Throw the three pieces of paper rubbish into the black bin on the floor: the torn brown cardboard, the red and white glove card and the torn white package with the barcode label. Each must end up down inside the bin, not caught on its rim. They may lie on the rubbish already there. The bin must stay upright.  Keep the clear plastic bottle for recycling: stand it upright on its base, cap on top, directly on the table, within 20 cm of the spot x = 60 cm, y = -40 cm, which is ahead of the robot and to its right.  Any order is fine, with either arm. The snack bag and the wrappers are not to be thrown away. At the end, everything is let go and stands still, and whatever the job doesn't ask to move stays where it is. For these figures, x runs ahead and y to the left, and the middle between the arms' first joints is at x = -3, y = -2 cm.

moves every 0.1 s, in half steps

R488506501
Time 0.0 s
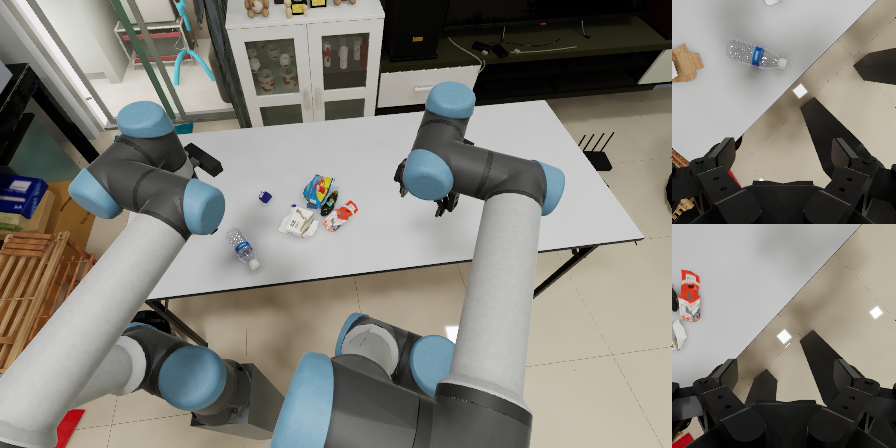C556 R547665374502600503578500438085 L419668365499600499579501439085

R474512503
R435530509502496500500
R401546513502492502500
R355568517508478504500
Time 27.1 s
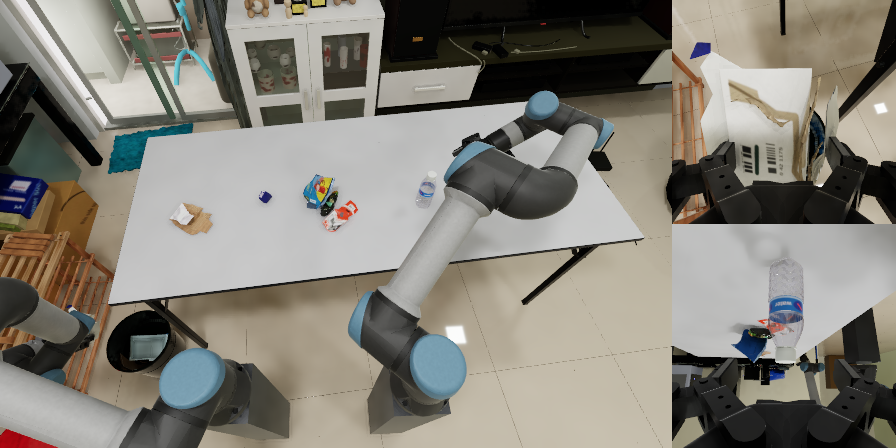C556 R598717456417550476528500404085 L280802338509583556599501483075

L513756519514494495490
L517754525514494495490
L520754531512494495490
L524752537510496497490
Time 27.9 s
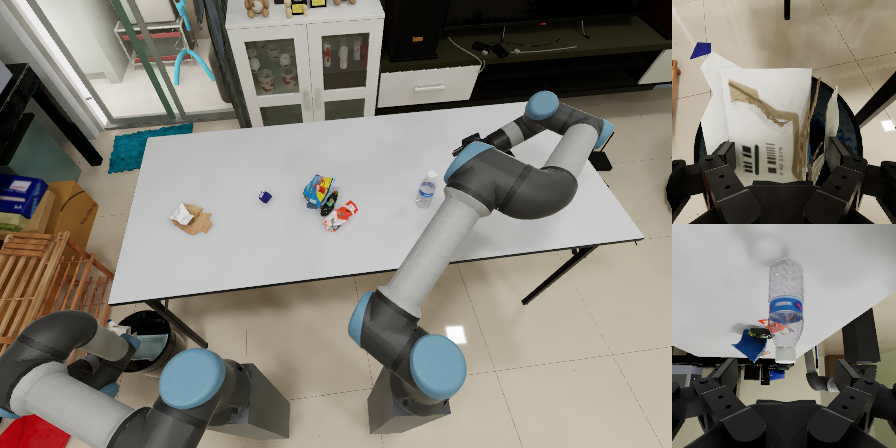C556 R598717456417550476528500404085 L283859346508577563599501487075

L524636535
L523602529
L519574521
L517554515
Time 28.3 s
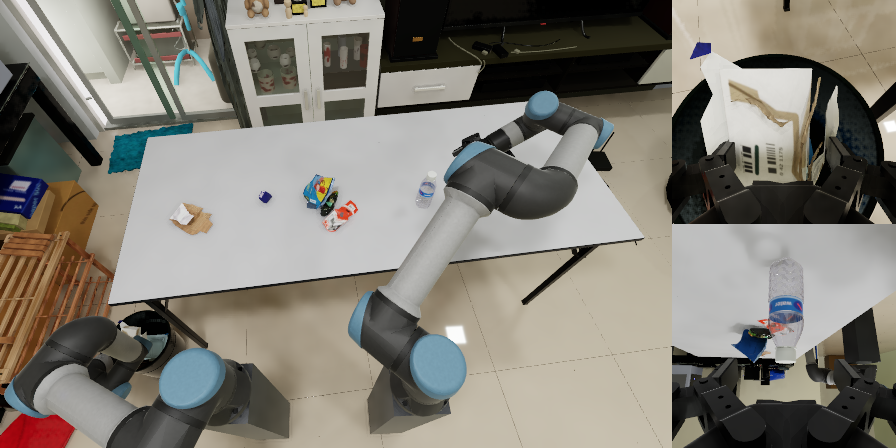C556 R598717456417550476528500404085 L284872350508577564599501487075

L513538511
L512526507
L510518505
L510512503
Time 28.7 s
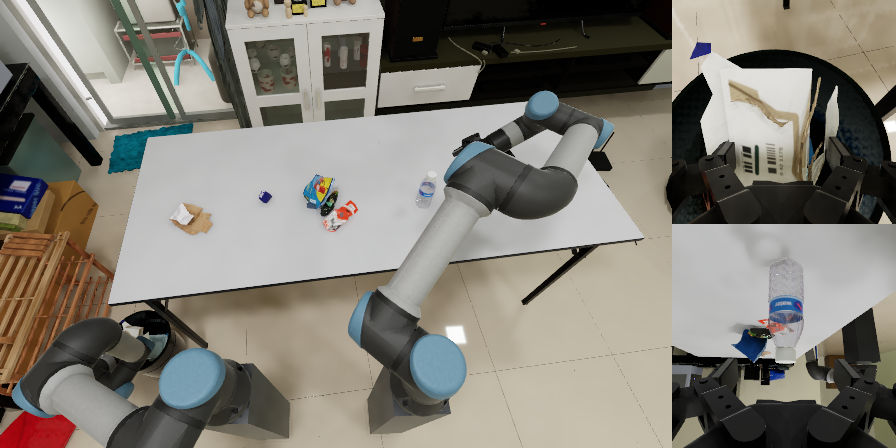C556 R598717456417550476528500404085 L284875350508577564599501487075

L510510501
L510508501
L510508501
L510508501
L510508501
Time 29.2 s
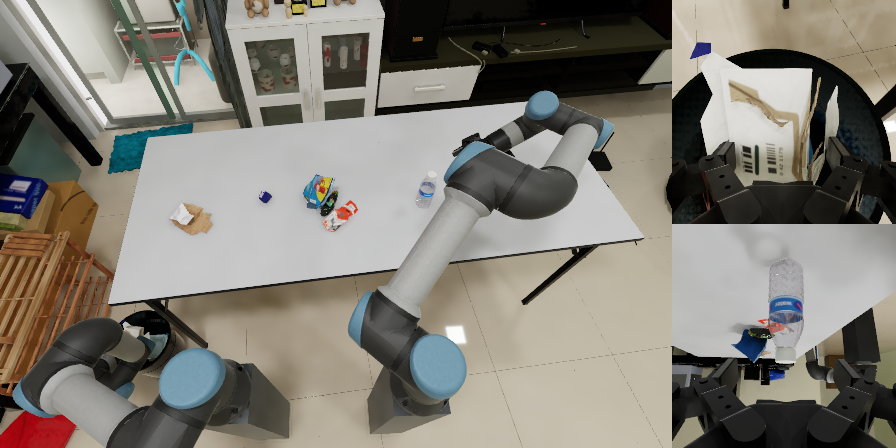C556 R598717456417550476528500404085 L285875351508577564599501487075

L508506500
L506504500
hold
hold
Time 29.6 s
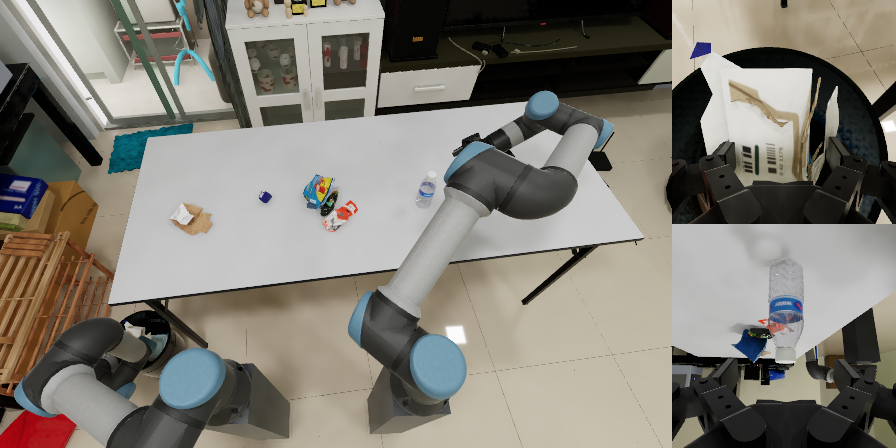C556 R598717456417550476528500404085 L286876351508577563599500487075

hold
hold
hold
L498498498502500500514
L498498498502500500510
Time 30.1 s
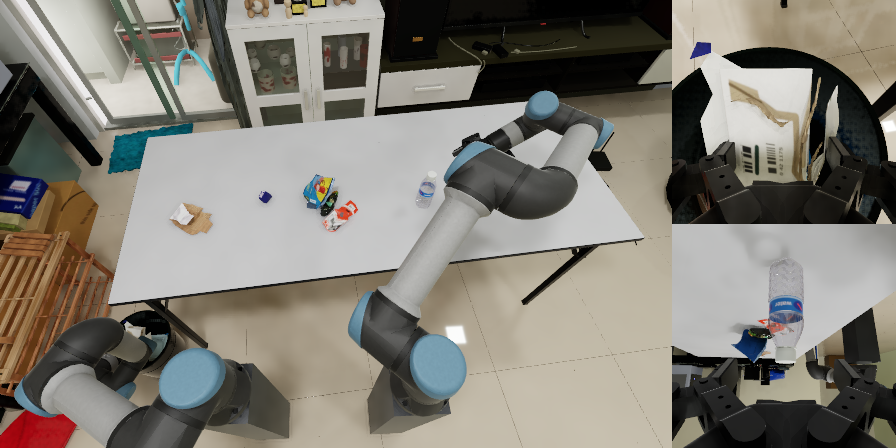C556 R598717456417550476528500404085 L286876351508577563599500487075

L498498500502500500510
L498498498500500500510
L498498498500500500510
L496498498
